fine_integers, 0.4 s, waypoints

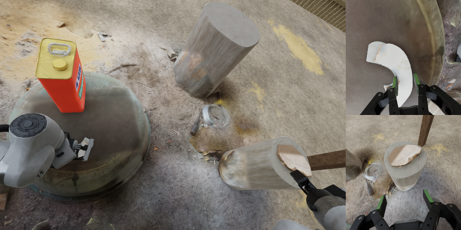R 420 -515 590, 50 -49 -71, -70 -72 1, 88. L 399 349 242, 0 0 -100, -98 -18 0, 42. Camera 292 112 1028, 48 -21 -85, 16 -93 32
41952,-51522,59011,24705,-10009,10092,8760,39870,34914,24205,-24081,20138,48,4181

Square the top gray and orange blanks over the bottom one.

41938,-51496,58998,24717,-10004,10103,8760,39986,34937,23975,-24042,20177,36,4047
